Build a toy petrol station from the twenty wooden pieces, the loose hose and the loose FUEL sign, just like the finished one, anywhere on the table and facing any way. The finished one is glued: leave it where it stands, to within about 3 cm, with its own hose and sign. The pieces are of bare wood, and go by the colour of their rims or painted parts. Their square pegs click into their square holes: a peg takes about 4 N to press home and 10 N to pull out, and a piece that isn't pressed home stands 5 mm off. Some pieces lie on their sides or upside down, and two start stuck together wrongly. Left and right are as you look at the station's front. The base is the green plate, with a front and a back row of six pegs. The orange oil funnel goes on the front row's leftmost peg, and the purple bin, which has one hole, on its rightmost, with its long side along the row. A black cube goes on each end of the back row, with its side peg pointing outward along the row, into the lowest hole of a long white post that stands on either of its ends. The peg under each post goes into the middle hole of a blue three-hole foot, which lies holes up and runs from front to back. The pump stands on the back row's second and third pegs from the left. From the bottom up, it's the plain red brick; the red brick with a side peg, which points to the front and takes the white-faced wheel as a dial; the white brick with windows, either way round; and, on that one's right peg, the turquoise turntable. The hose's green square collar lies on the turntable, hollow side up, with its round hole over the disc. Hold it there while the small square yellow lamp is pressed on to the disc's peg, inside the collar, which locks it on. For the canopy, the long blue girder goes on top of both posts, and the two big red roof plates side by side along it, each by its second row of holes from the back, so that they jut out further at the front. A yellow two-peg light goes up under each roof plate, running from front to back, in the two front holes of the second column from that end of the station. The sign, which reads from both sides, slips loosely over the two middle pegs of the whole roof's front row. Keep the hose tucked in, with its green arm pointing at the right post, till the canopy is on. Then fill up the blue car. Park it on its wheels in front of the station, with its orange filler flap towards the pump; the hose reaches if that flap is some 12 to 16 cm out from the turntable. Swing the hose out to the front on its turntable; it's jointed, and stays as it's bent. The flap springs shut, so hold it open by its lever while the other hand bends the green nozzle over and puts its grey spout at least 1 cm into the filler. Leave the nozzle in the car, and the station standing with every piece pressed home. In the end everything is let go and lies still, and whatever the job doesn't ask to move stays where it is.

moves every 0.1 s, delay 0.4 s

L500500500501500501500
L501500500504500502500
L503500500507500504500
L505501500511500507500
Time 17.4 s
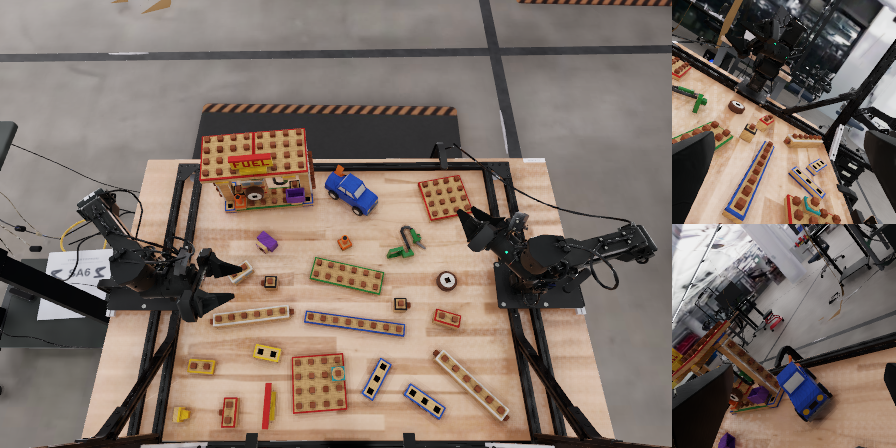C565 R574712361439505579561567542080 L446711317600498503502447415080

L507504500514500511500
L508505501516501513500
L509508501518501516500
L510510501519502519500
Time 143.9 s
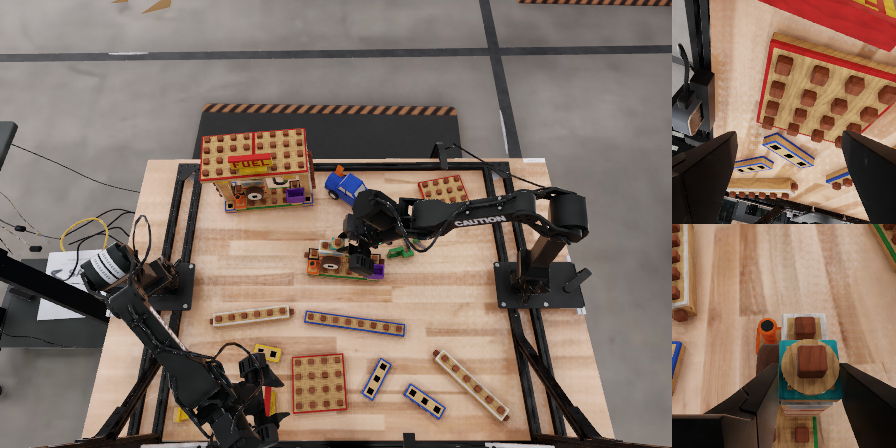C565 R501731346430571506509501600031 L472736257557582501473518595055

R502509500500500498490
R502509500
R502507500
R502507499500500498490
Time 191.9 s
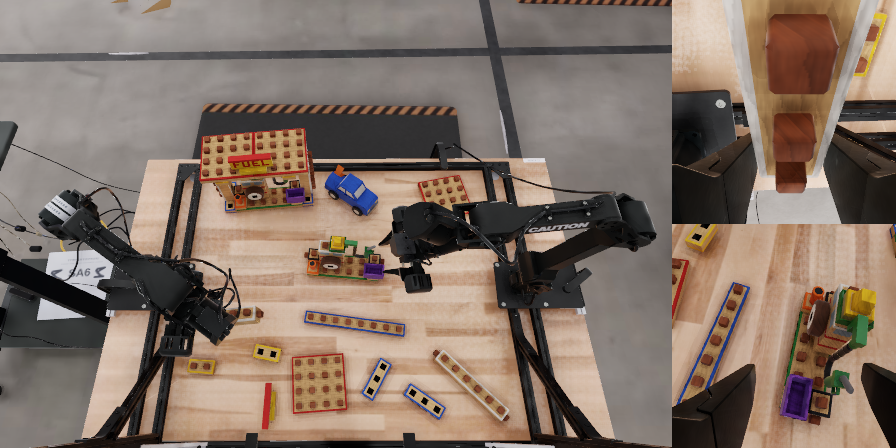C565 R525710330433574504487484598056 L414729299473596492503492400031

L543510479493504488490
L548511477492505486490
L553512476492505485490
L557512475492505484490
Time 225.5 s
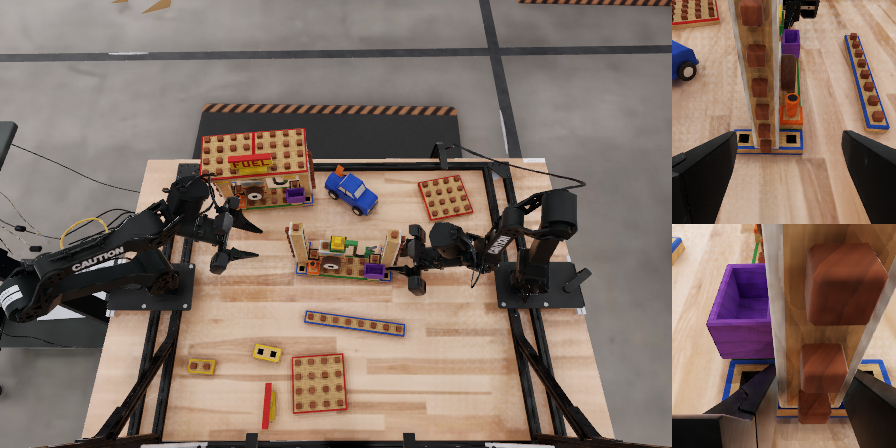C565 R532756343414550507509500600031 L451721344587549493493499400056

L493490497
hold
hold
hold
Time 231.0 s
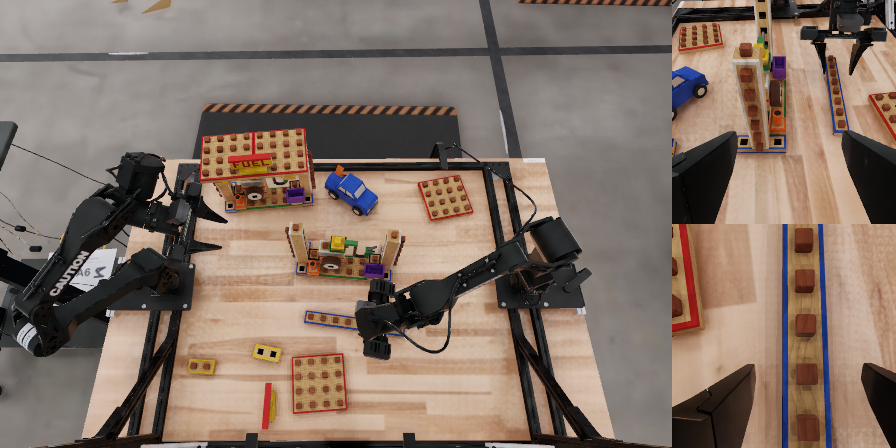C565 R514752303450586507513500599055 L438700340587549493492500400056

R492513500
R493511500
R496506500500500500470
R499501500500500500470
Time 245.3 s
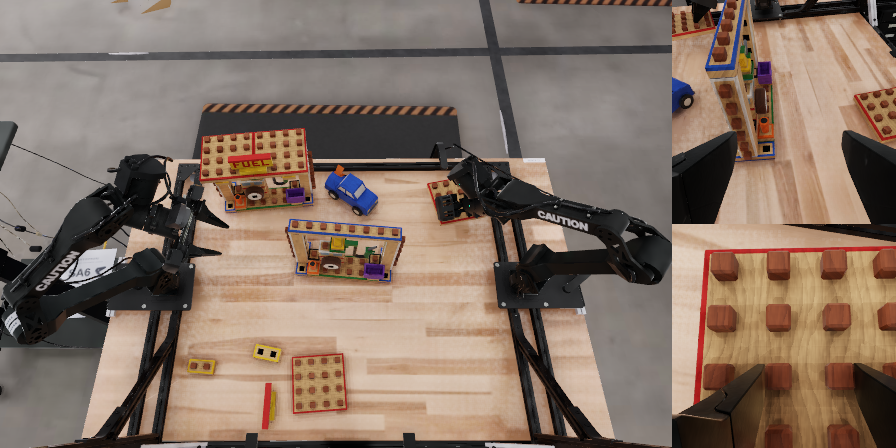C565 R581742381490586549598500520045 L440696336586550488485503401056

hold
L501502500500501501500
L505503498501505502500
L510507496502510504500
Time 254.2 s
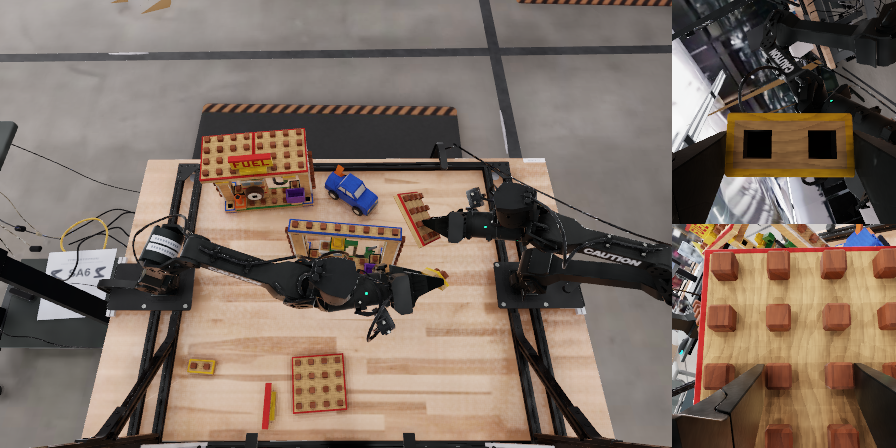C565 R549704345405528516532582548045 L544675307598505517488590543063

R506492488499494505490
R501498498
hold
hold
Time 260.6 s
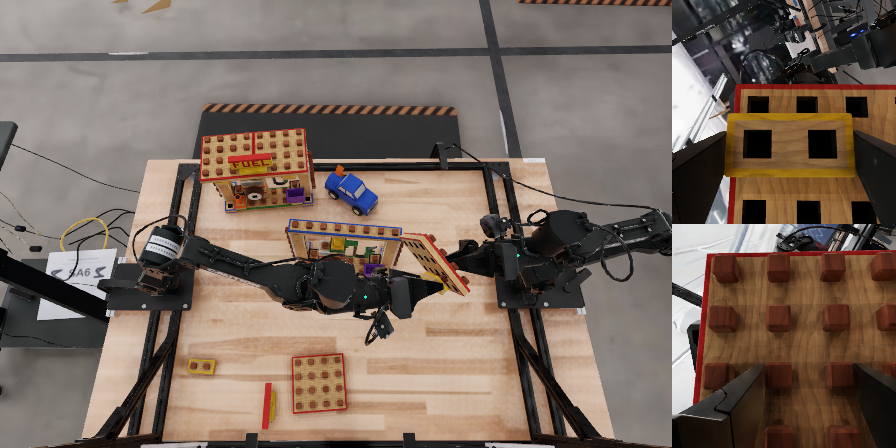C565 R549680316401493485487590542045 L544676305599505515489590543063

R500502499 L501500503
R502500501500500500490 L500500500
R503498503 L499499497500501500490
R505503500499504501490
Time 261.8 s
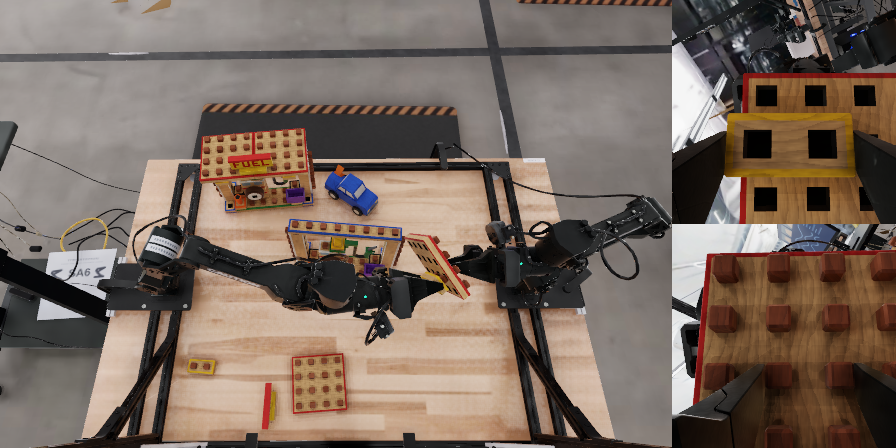C565 R551682315401492492490590543045 L544676305599505515489590543063

R499500501
R500499499
hold
R501500499
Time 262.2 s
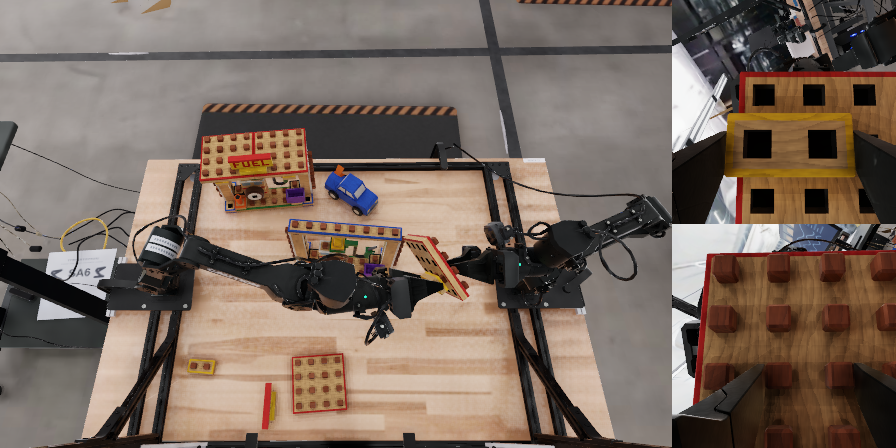C565 R550682315401492492490590543045 L544676306599505515489590543063

R500501500
R498503498 L500499503
R495504497 L501500503
R497502498 L501499502
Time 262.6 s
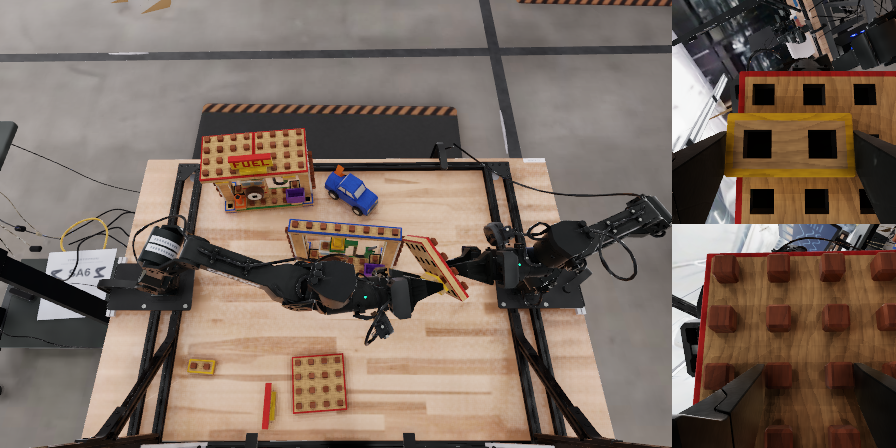C565 R550682314401493492490590543045 L544676305599505515489590543063

R497503497 L501499504500498499490
R496505496501499499490 L501499506
R496505496 L501500507
R497505497501499498490 L502500509500498500490
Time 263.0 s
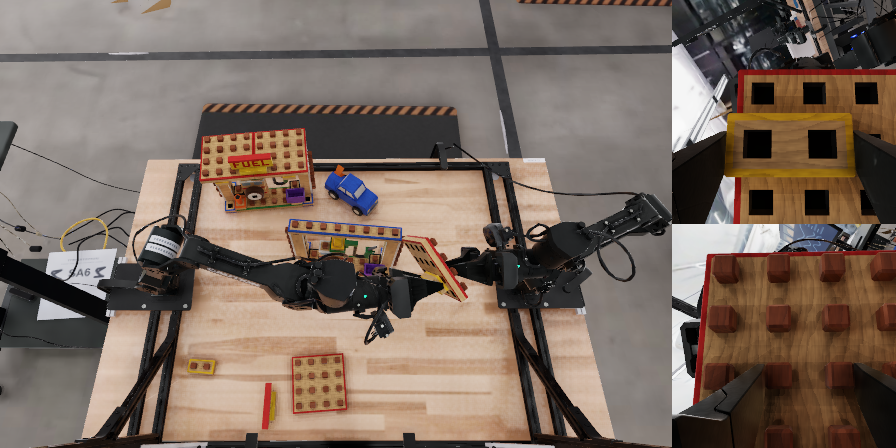C565 R549682314401491493489590542045 L544675305599505514489590543063

R498506497 L502500509
R499504498 L501500509
R499504498 L501500507
R499504498 L501499508
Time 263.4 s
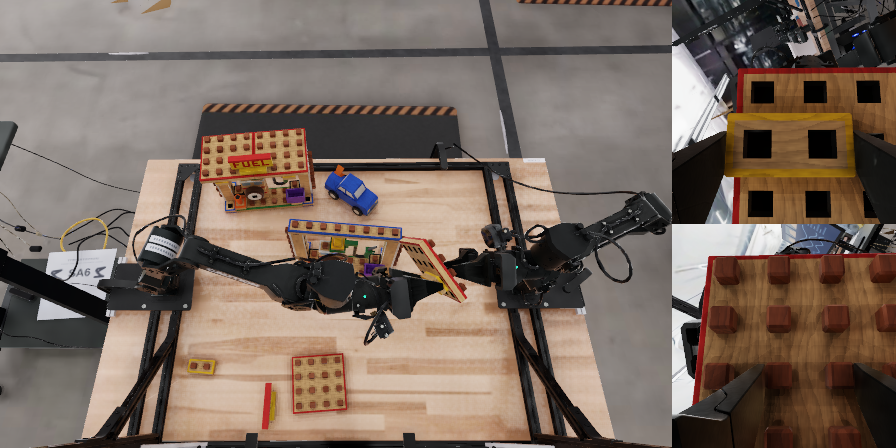C565 R548682314401491493489590542045 L544675305599505514490590543063

R499504498 L501500505
R499503498 L501500504
R500503498 L501499503
R500502499 L501500503
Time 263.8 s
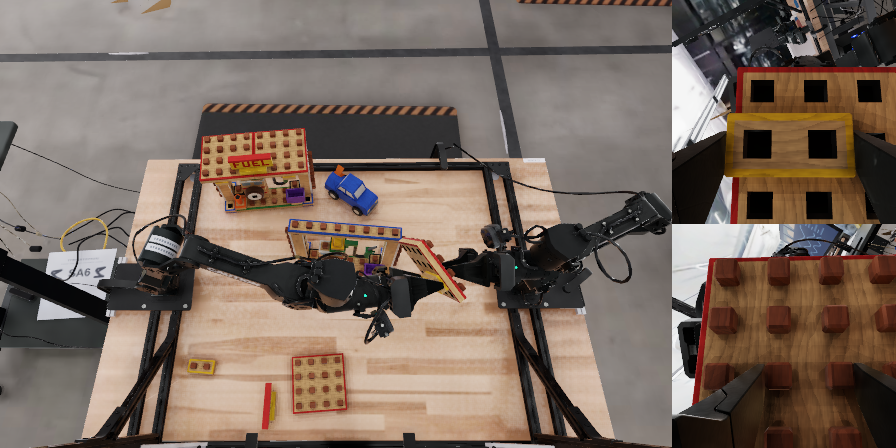C565 R548682314401491493489590543045 L544675306599505514489590543063

R500503499 L500499504
R499502499 L500500503500499500490
R500502500500500500490 L500500502
L500500502500500500490
R500501500 L500500501
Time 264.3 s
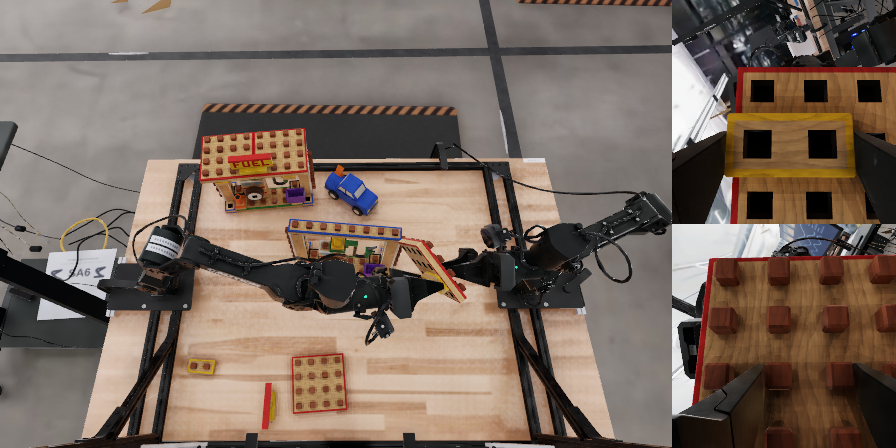C565 R548682314401492492489590543045 L544675305599504515489590543063

L500500500
L500500499
R500500500500501500490 L500500499500500500490
L500500498
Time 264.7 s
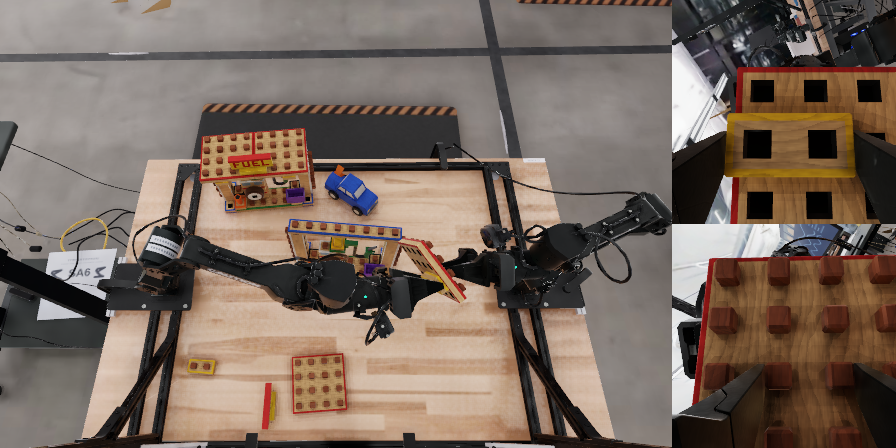C565 R548682314401492492489590543045 L544676305599504515489590543063

hold
hold
hold
hold
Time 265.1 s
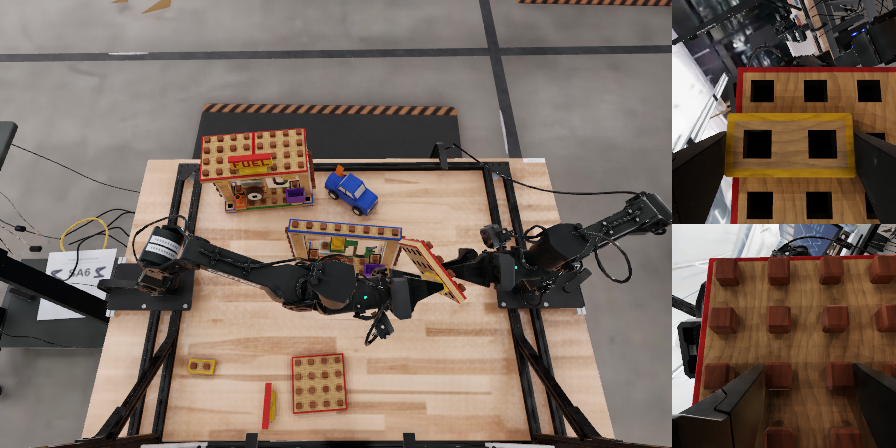C565 R548682313401492492489590543045 L544676305599504515489590543063

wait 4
L500500500500501500514
L500500500500501500508
L500501500500500500505
hold
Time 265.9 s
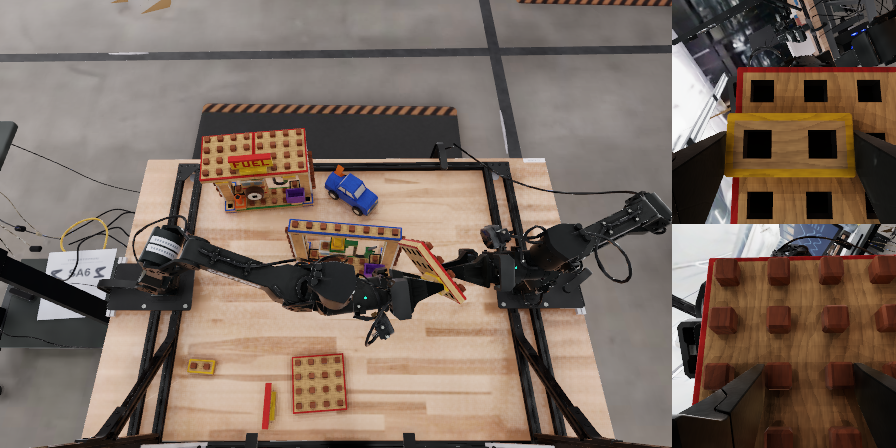C565 R548682313401492492489590543045 L544676305599504515489590543063

hold
hold
hold
L495500499
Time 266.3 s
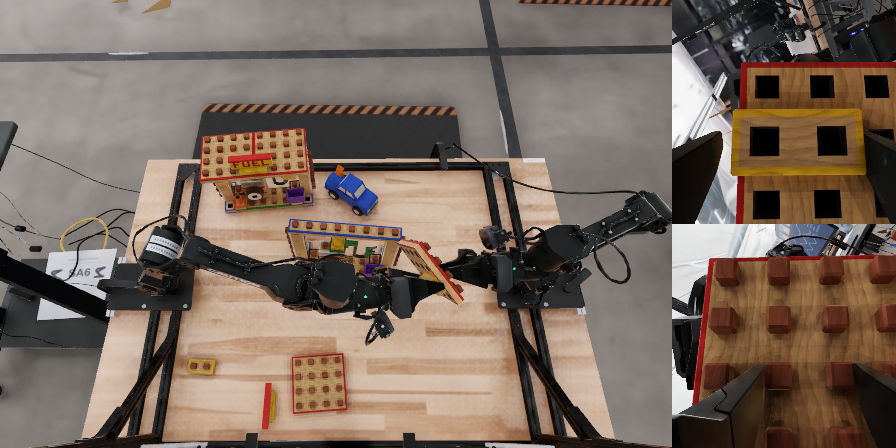C565 R547683313400494493491590543045 L544676305599505516489590543071

L490500499
L489500498
L490500499
L490500499
L491499499
L492498499
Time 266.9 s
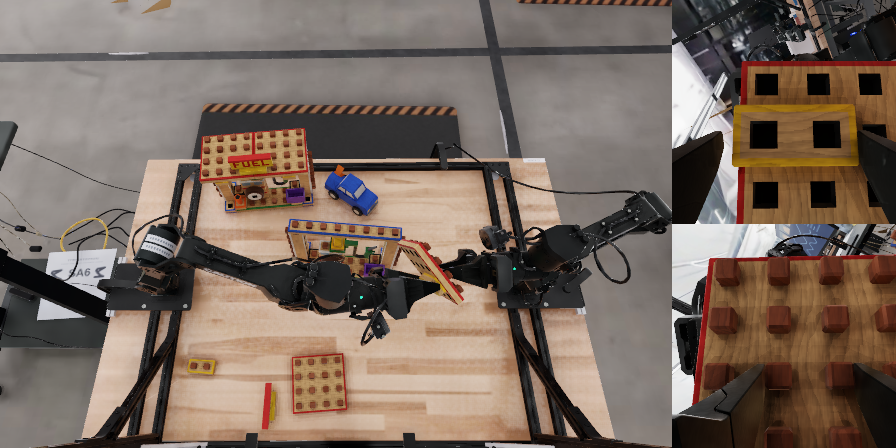C565 R547683313400494493491590543045 L541676305599504515489590543071

L495500499
L498488500498500504500
L499475500496500507500
L499480500497500505500
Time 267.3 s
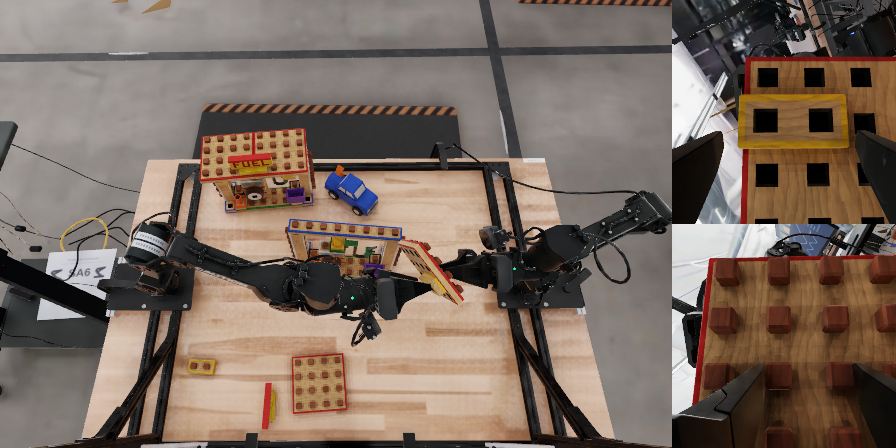C565 R547683313400494493491590543045 L538675305599504516489590543071

L499493499
hold
hold
hold
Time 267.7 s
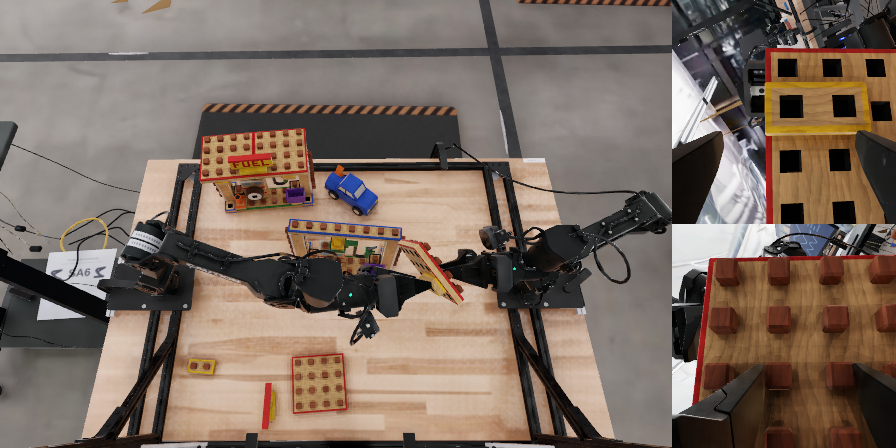C565 R547683313400494493491590543045 L537669305598511516484590540071

hold
hold
hold
L501505498499501502500
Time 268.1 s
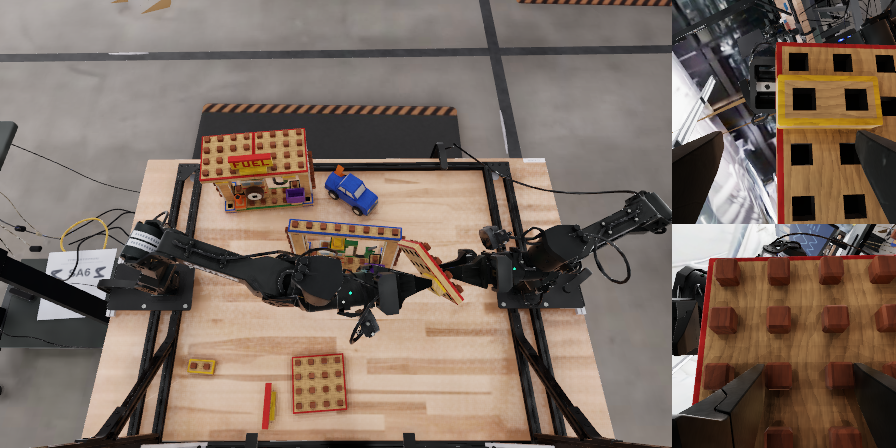C565 R547683313400494493491590543045 L537669305598511516484590540071

L502520492497505506500
L502541484494509513500
L498562476490512521500
L491578471486513527500
L481588469483513533500
L468594469480511538500
L453592470479507542500
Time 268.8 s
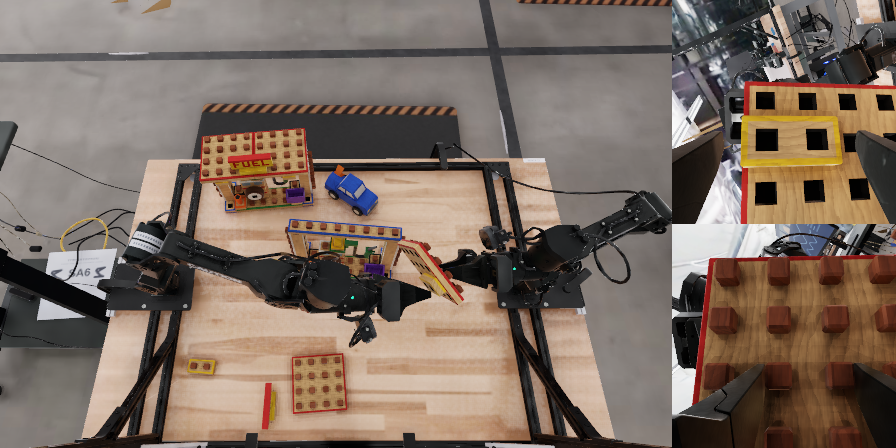C565 R547683313400494493491590543045 L537683299596528504473590535071

L442584473478503545500
L435572477479499546500
L434557481482496544500
L437543485485494540500
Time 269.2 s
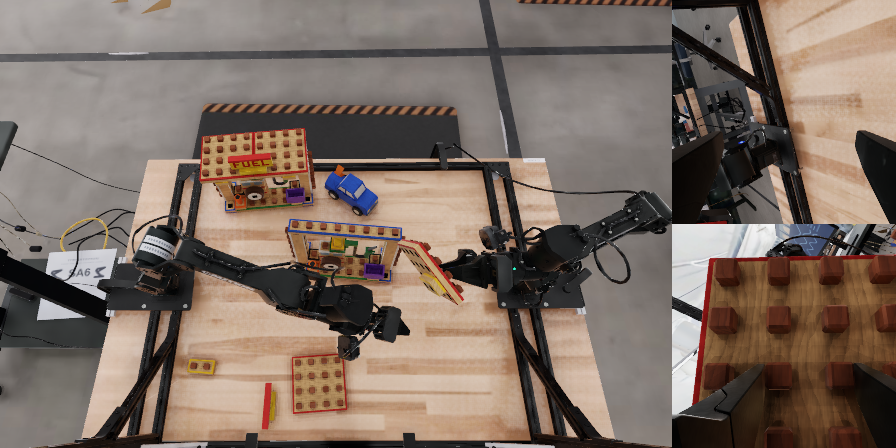C565 R547683313400494493491590543045 L525719288570568479434573518071

L446529488488493534500
L459518491491494526500
L476509495495496515500
L490503498498498506500
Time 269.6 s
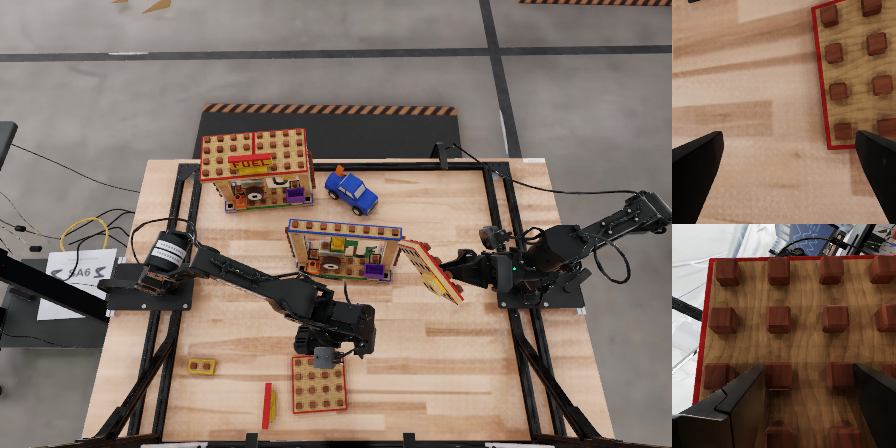C565 R547683313400494493491590543045 L500743280522589459403525500071

L498501500
hold
hold
hold
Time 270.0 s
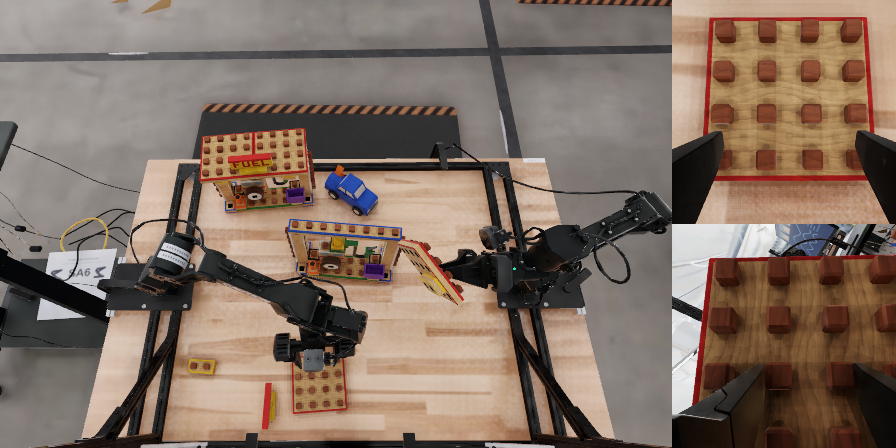C565 R547683313400494493491590543045 L489748277503588453400500493071

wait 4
R499500501502500499490
R495499501506501497490
R489497503512502494490
R483498505518503490490
R479499507522502486490
R475501509525502483490
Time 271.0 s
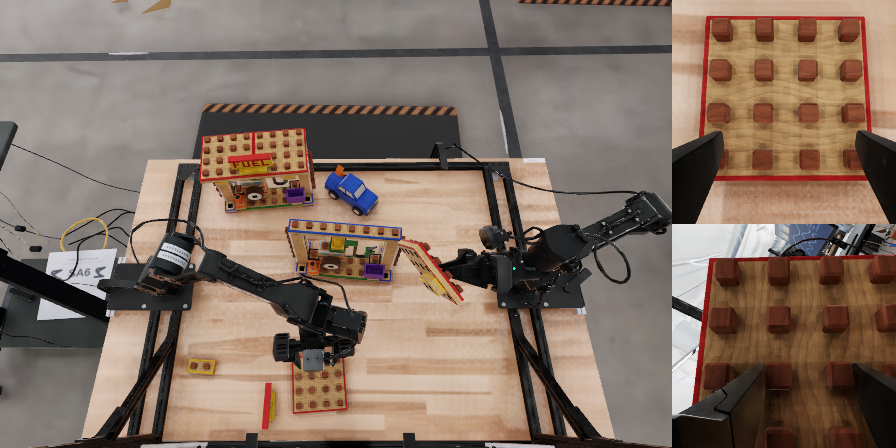C565 R547683313400495493493589546045 L488748277503588453400500493071

R473503513527501480490
R473506516528499478490
R474508520527497476490
R475510522525495475490
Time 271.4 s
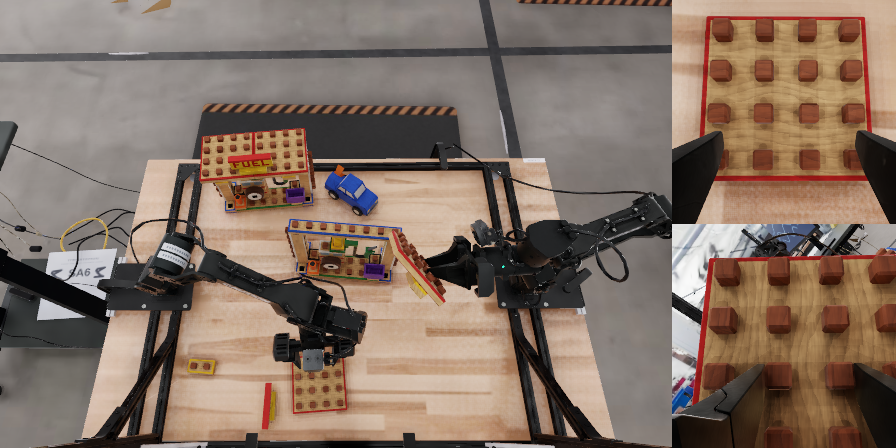C565 R539683316401515497508572569045 L489748277503588453400500493071

R477512525523494475490
R481514526519492475490
R485514526515491476490
R489513525512491479490
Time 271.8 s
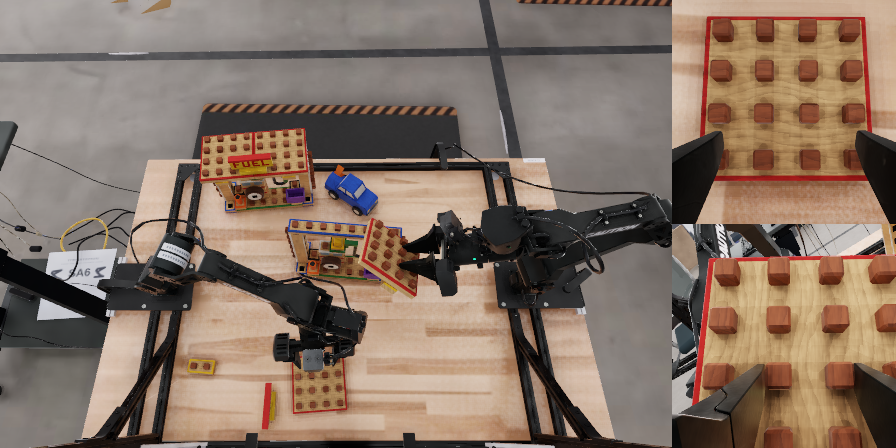C565 R530686322409541503521540589045 L489748277503588453400500493071

R492513522509492482490
R495512518507493485490
R497508513504494488490
R499504508502496493490
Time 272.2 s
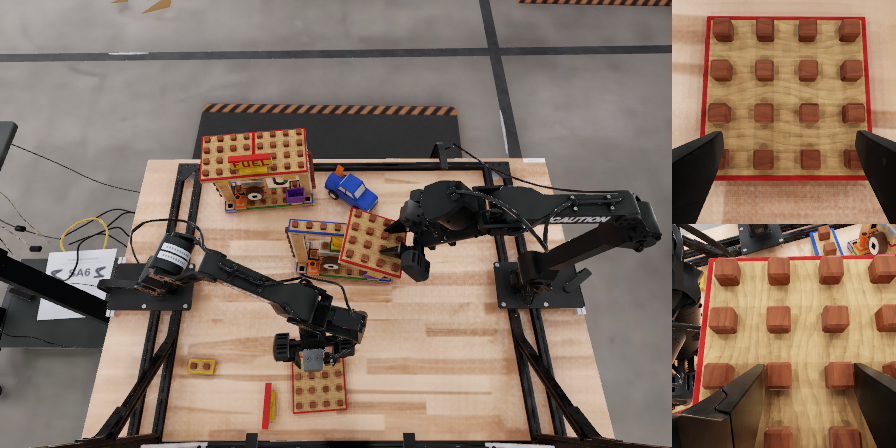C565 R523692333427568507519510598045 L489748277503588453400500493071

R500501504
hold
hold
hold
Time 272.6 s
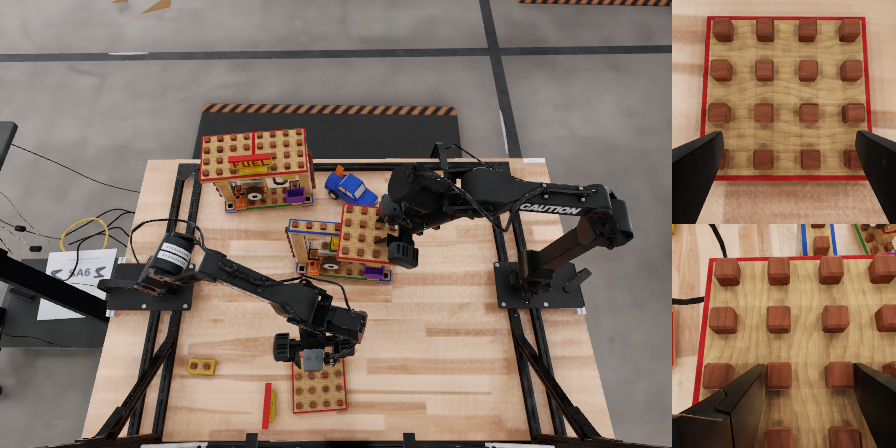C565 R521696339441580507510499599045 L489748277503588453400500493071

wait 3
R501499500
R502499500
R503499500
R503499501
R503500501
R503500500499499500490
R503500500
